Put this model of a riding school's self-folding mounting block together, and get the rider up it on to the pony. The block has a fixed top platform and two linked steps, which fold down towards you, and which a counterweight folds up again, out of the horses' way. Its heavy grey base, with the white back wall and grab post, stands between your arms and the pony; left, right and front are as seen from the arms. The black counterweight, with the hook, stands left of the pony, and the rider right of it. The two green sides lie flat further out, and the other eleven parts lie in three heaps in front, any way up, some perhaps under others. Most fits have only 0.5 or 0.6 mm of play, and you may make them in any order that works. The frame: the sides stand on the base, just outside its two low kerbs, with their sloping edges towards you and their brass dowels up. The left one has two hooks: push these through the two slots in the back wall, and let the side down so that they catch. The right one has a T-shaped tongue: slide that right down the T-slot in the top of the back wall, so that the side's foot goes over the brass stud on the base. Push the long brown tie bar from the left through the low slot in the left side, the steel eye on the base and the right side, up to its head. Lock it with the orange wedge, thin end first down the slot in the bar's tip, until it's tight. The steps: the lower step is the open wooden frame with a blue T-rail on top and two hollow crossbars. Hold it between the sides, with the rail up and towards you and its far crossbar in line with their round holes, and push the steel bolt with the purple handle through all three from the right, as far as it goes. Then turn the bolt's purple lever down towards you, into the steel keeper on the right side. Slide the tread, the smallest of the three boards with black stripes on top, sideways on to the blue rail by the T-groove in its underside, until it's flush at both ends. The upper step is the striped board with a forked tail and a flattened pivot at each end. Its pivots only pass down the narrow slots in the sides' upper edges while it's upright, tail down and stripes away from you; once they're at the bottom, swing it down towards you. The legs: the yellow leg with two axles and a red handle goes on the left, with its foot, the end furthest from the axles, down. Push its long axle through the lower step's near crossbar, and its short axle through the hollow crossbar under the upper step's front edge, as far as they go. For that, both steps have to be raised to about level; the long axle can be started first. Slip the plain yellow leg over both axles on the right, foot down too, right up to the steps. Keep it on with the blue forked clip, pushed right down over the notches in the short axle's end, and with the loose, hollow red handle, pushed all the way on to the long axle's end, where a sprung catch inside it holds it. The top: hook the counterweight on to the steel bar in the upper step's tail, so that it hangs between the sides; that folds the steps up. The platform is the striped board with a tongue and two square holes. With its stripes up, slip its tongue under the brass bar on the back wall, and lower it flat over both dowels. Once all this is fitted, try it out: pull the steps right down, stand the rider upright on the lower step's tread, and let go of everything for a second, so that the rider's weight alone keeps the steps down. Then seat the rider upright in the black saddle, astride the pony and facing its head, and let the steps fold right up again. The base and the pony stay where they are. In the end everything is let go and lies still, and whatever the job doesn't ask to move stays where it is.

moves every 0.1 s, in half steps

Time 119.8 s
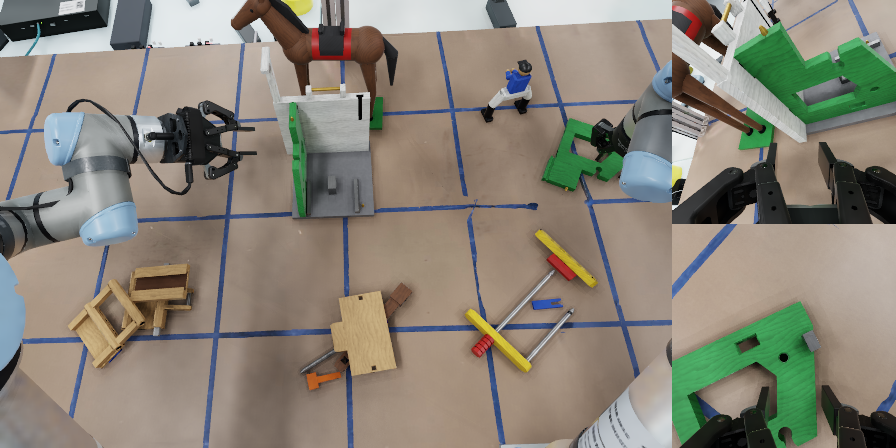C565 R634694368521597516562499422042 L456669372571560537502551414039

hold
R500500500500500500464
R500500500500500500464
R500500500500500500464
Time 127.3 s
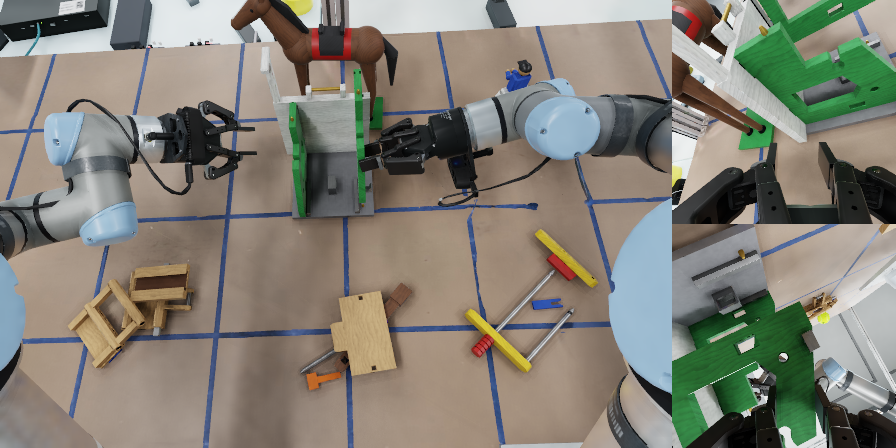C565 R505654351404524487502458409035 L456669372571560537502551414039

R501500506
R502502503
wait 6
L504494500497500502500
L519476494489498509500
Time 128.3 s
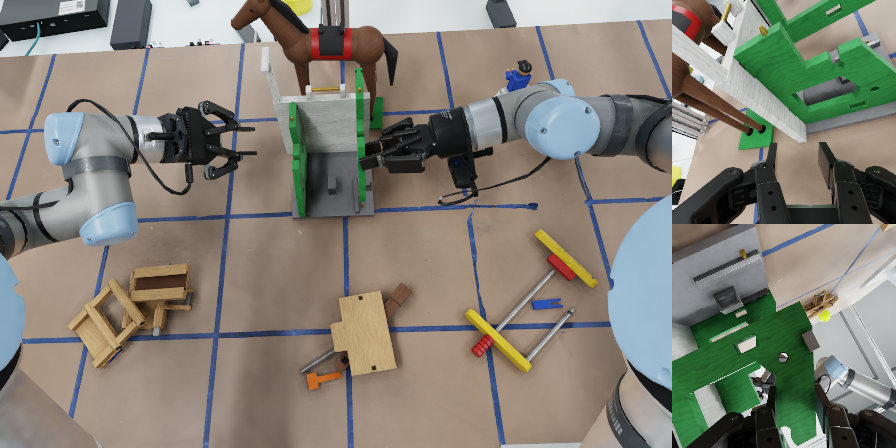C565 R506654352404523488501457410035 L457669372571561537502550414039

L539448483480496521500
L559412467470490533500
L573374443464484546500
L577340413463480556500
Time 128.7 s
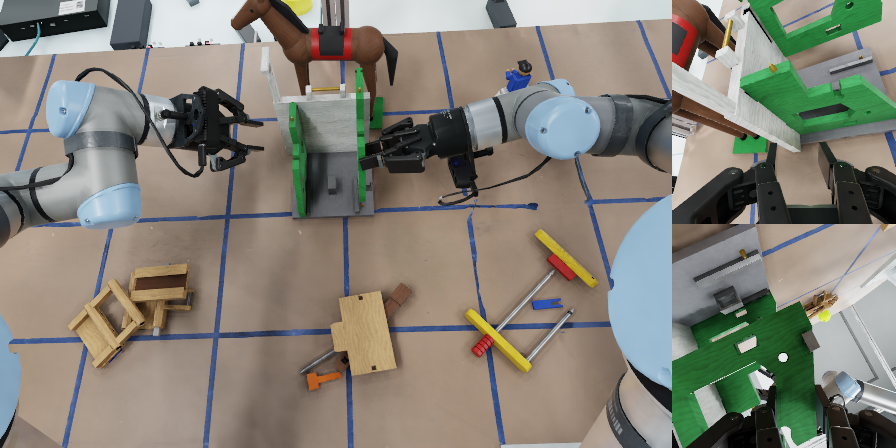C565 R506654352404523488501457410035 L463660369562572531499540408039

L572318388467476560500
L558308371472474560500
L542320371479476553500
L525354389487480542500
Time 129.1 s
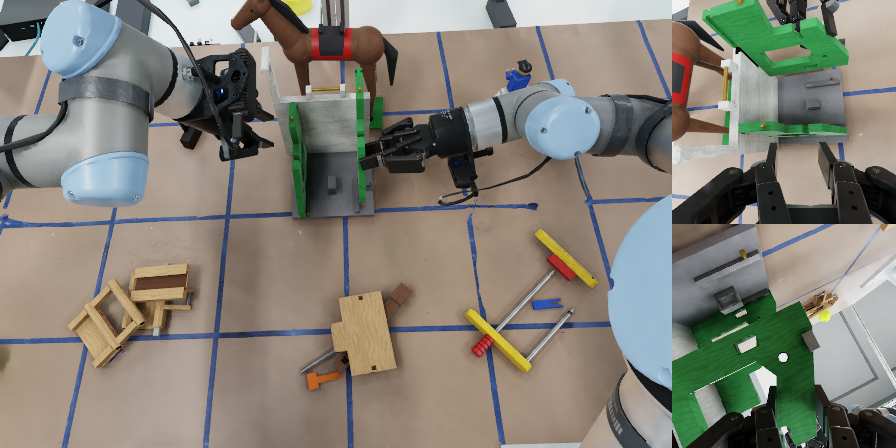C565 R506654352404524488501457410035 L471639356539588526500528404039

L513400421493486529500
L506438453498492517500
L502466476499496510500
L500482488
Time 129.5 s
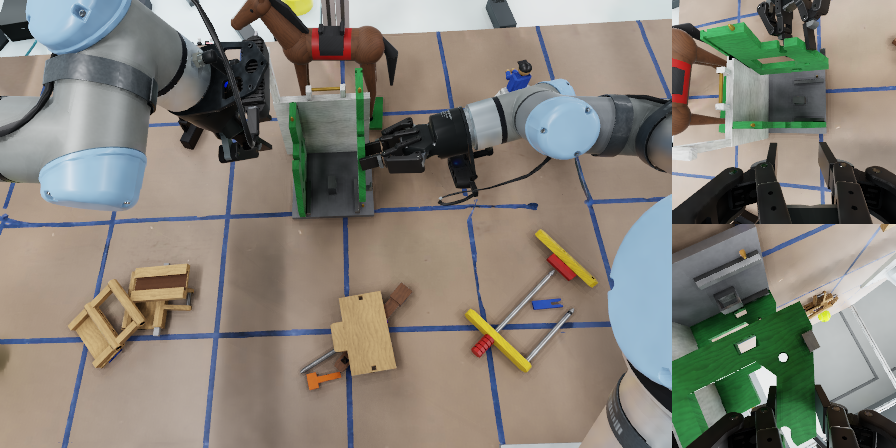C565 R506654352404524488501457410035 L472630348530592525502526403039

L500490496
L499496498
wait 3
L509500516
L532508557
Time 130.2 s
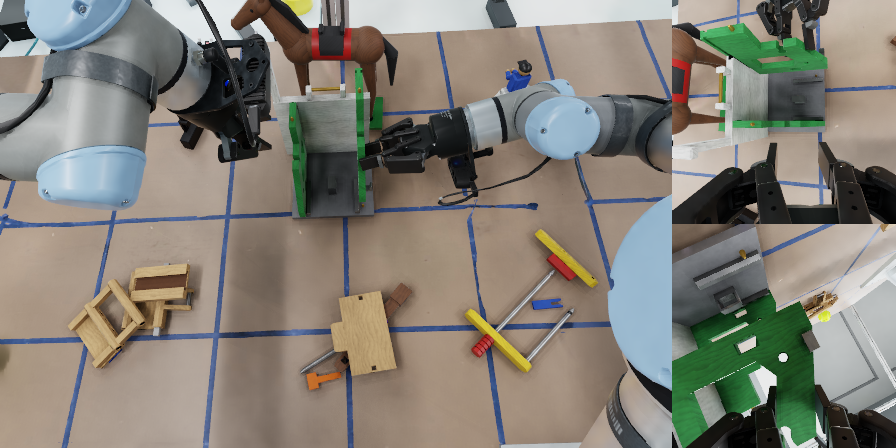C565 R506654352404524488501457410035 L472629348529592525502526403039

L565526608
L596546650
L614562665
L605562645
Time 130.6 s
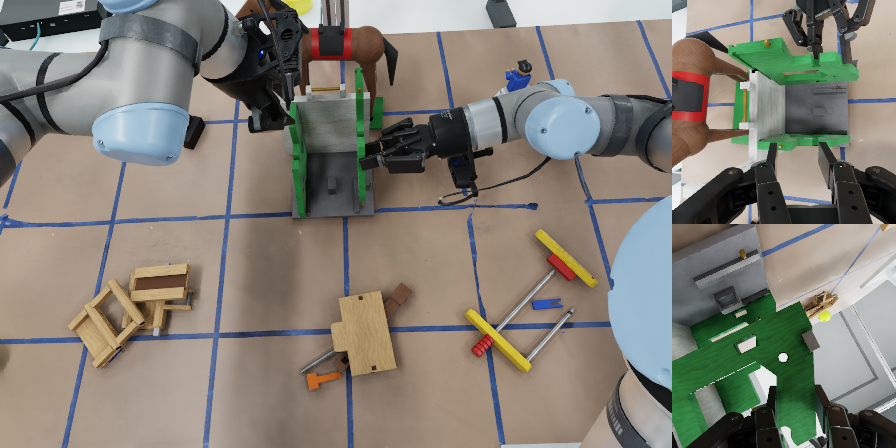C565 R506654352404524488501457410035 L481633363529592525502526403039

L580550604
L550534564
L527520535
L514510517
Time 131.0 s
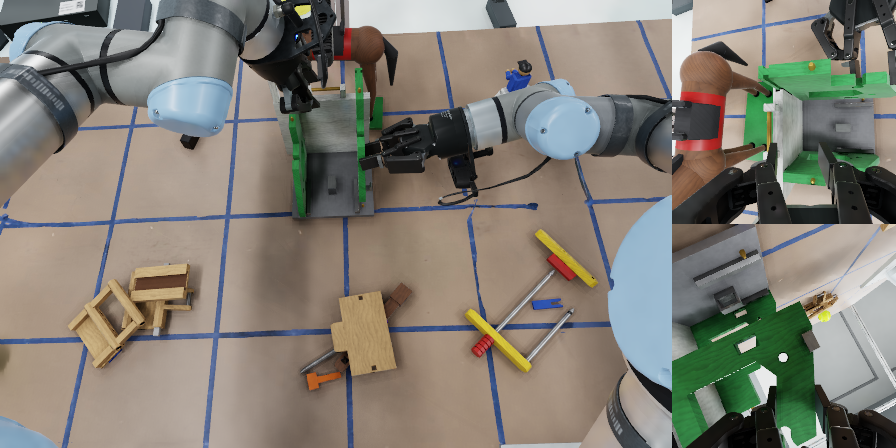C565 R506654352404524488501457410035 L489638373529592525502526403039

L507506508
L502504503
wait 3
R501502502
R502504503
R501504506
R502506508
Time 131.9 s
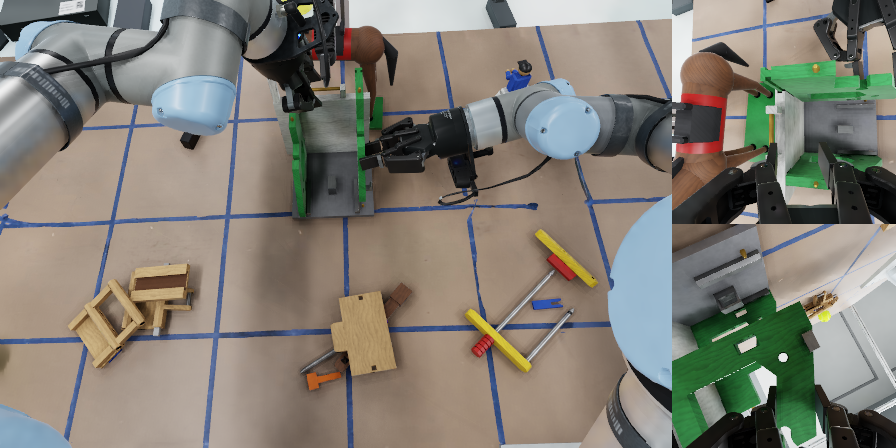C565 R506654352404524488501458409035 L489638374529592525502526403039

R502506508
R503508505
R503508505
R503508505
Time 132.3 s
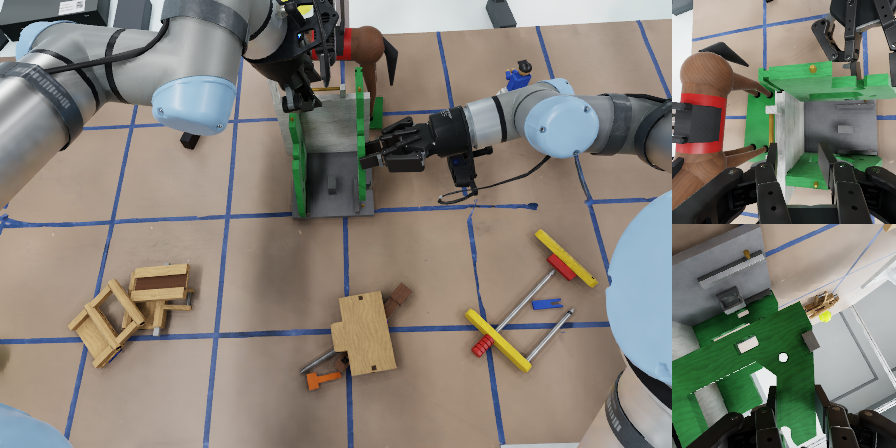C565 R506655353404524488501458409035 L489638374529592525502526403039

R503510505
R503510505
R503510505
R503510505
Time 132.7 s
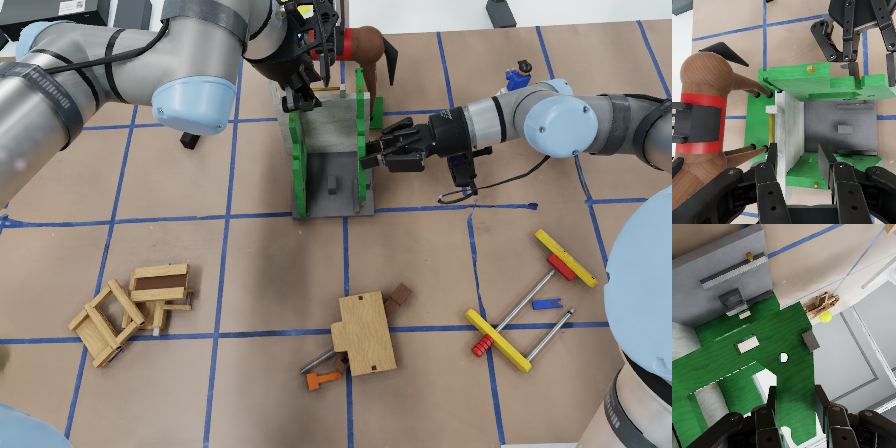C565 R506655353404523488501457410035 L489638374529592525502526403039

R503508505
R503508505
R502508503
R502508503
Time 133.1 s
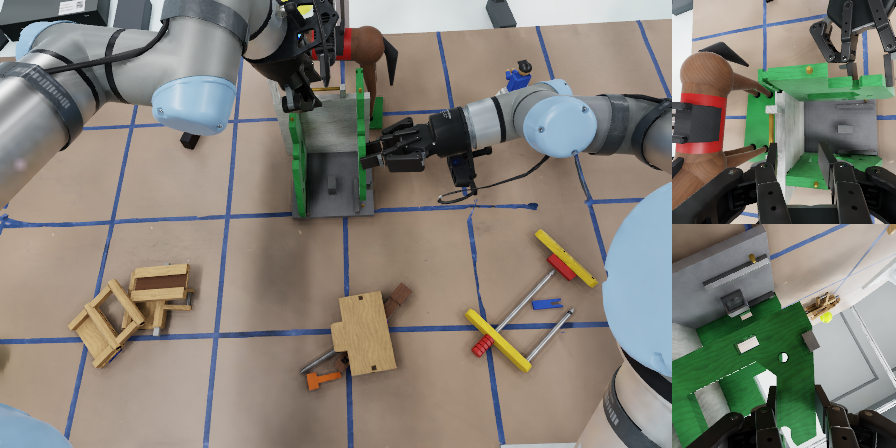C565 R506656354404523488501457410035 L489638374529592525502526403039

R502508503
R501506502
R501504502
R501504502
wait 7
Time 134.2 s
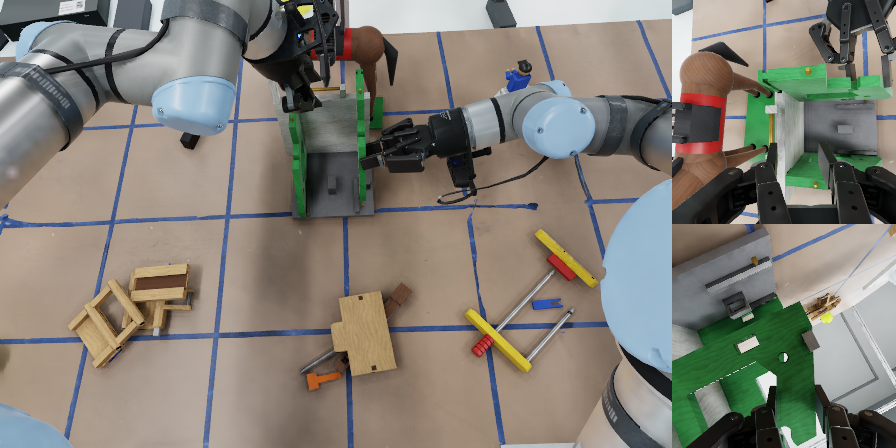C565 R506657354404524488501457409035 L489638374529592525502526403039

hold
hold
hold
hold
R500500500
R500502500
hold
hold
R500504500
hold
hold
hold
R500504500
R500504500
R500504500
R500504500
R500504500
R500504500
R500504500
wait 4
R499506498
R499510498
R501514497
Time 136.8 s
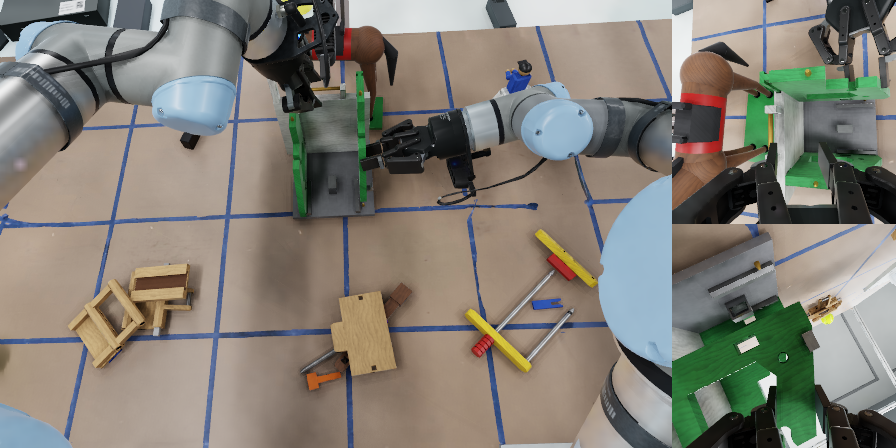C565 R506659354404524488501458409035 L489638374529592525502526403039

R501518497
R501520497
R499520498
R499520498
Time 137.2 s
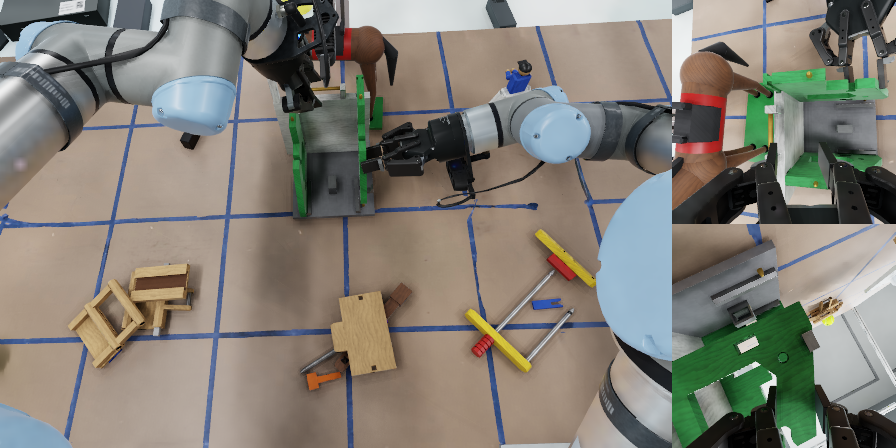C565 R506661354404524488501458409035 L489638374529592525502526403039

R499520498
R499520498
R499520498
R499520498
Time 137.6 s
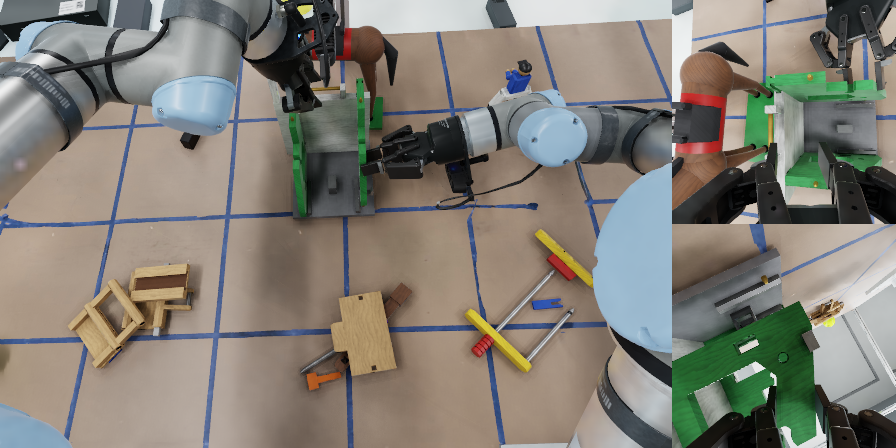C565 R506663354404524488501458409035 L489638374529592525502526403039

R499520498
R499516498
R499516498
R499516498
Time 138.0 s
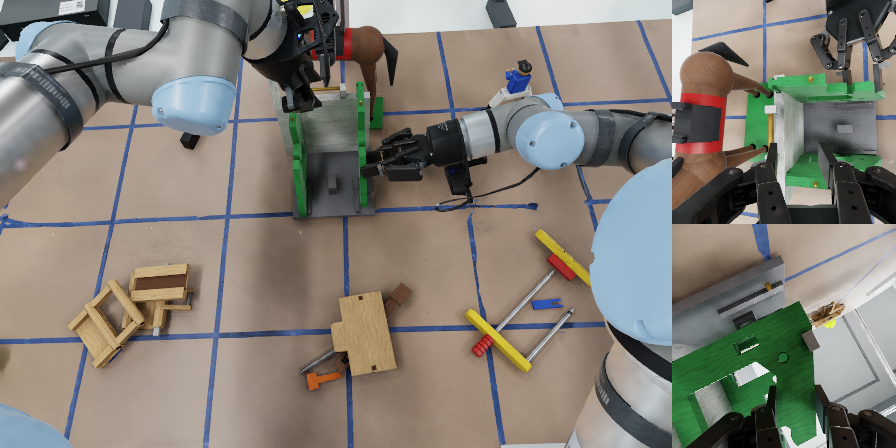C565 R506665354404524488501458409035 L489638374529592525502526403039

R499514498
R499514498
R499512498
R499512498
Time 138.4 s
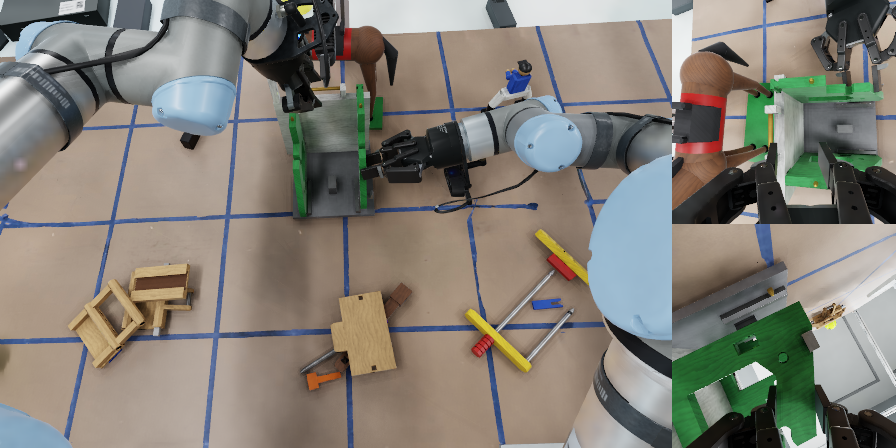C565 R506666354404524488501458409035 L489638374529592525502526403039

R499510498
R499510498
R499510498
R499510498
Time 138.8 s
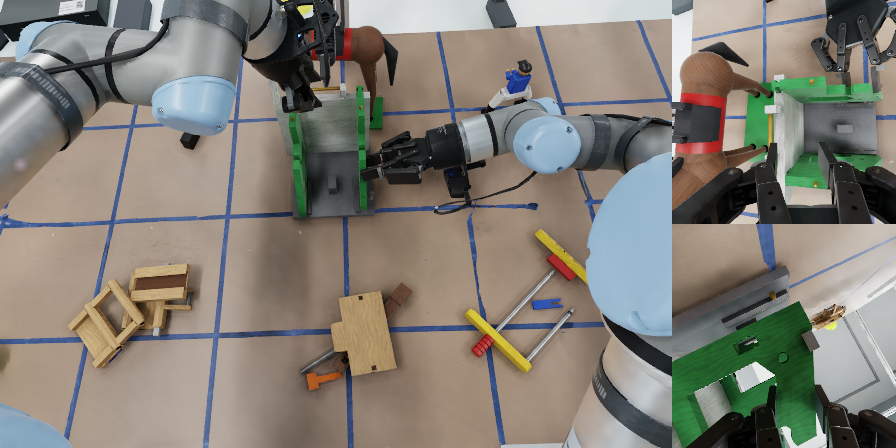C565 R506667354404524488501458409035 L489638374529592525502526403039

R499510498
R499508498
R499508498
R499508498
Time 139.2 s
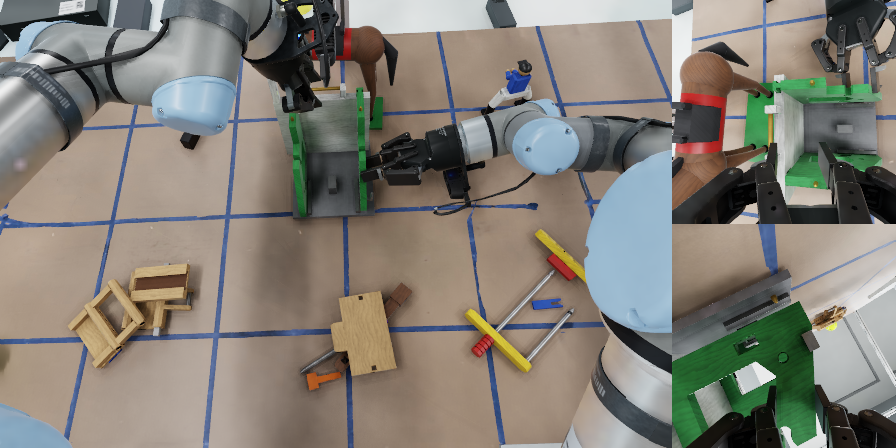C565 R506668354404524488501458409035 L489638374529592525502526403039

R499510498
R499510498
R499510498
R499506498
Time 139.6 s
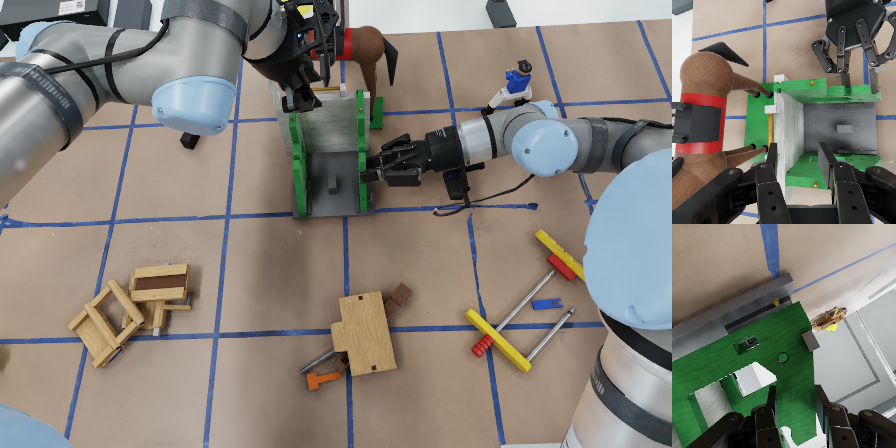C565 R506669354404524488501458409035 L489638374529592525502526403039

R499504498
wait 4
R500502500501498502490
R502504499
hold
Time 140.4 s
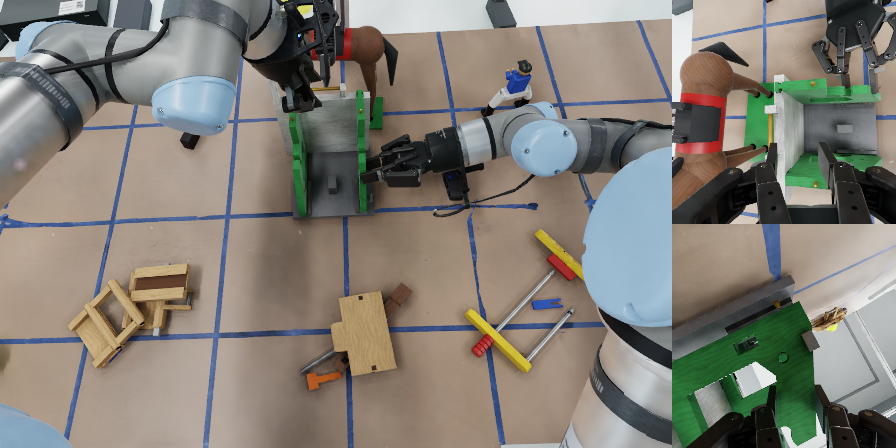C565 R506670354404523488502458409035 L489638374529592525502526403039

R502504499
R500504500
R500506500
R500506500
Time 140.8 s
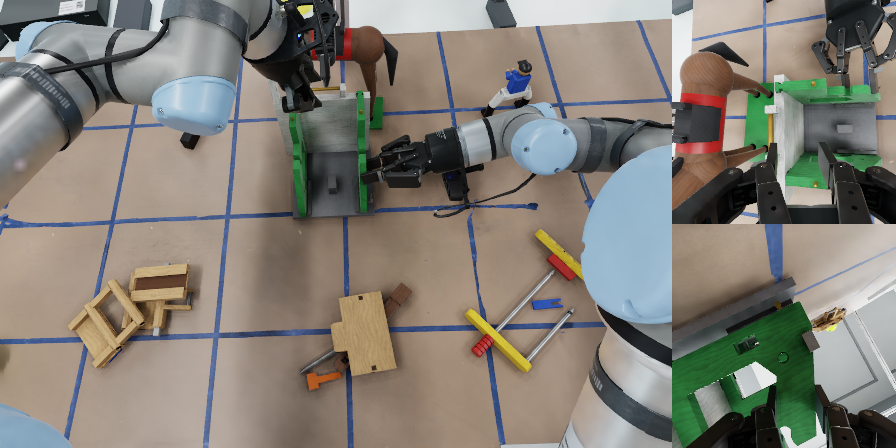C565 R506670354403523487502458409035 L489638374529592525502526403039

R500506500
R500504500
R500504500
R500504500
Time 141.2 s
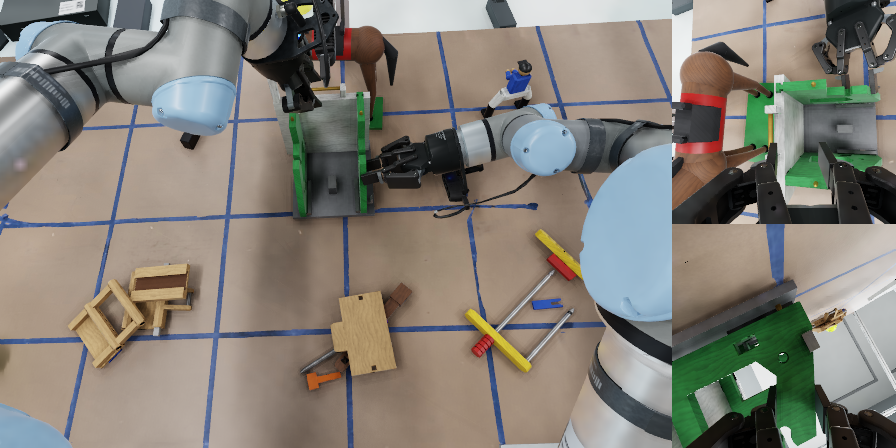C565 R506671354403523487502458409035 L489638374529592525502526403039

R500506500
R500506500
R500506500
R500506500
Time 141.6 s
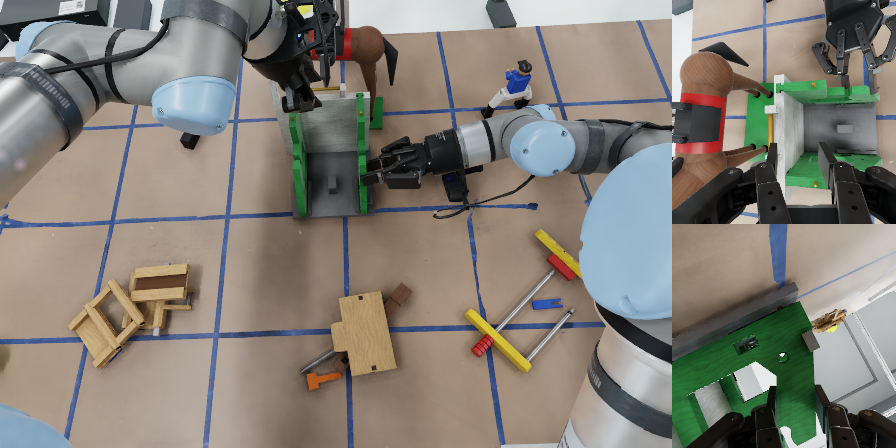C565 R506672354403523487502458409035 L489638374529592525502526403039

R500504500
R500504500
R500504500
hold
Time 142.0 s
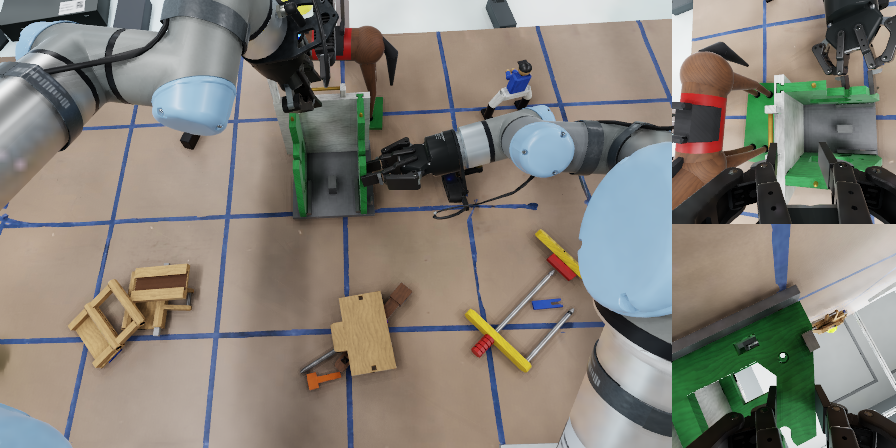C565 R506672354404523487502458409035 L489638374529592525502526403039

hold
hold
hold
hold
R500498500498500501530
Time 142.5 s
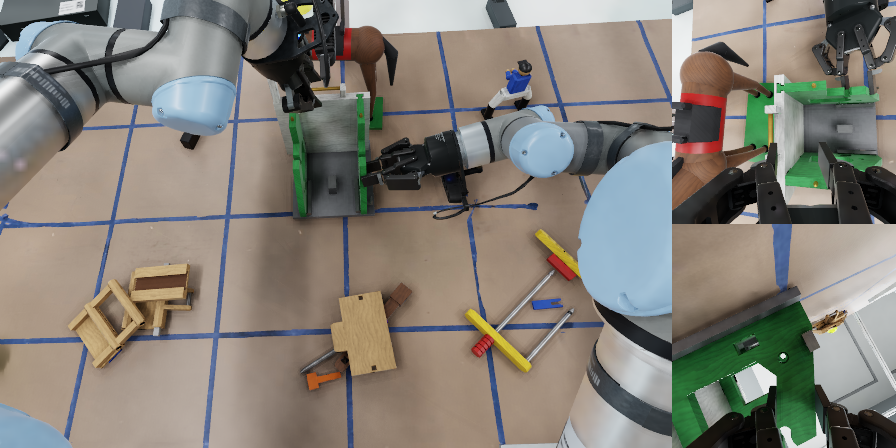C565 R506672354404523487502458409035 L489638374529592525502526403039

R500498500498500501530
R500498500498500501530
R500500500500500500530
R501500502500500500522
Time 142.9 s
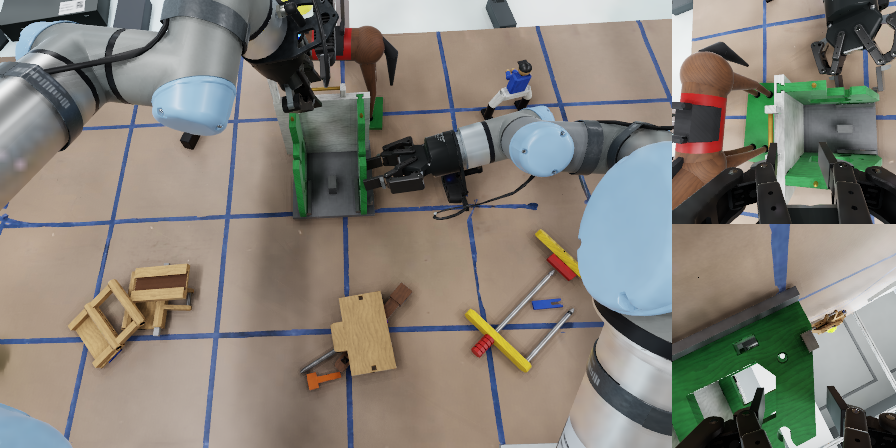C565 R506672354403523487502457410062 L489638374529592525502526403039

R501500502500500500507
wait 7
R508498502
R517496502
R523494503
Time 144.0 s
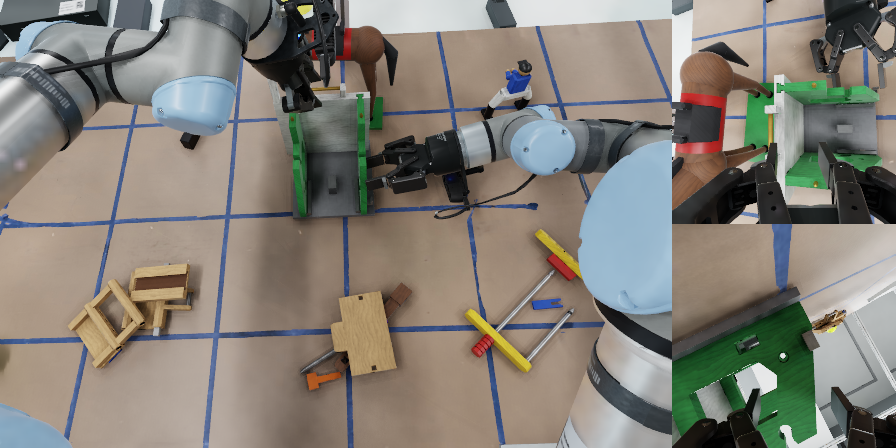C565 R507672354403523487502457410065 L489638374529592525502526403039

R524494502
R524492502
R523490503
R523490503
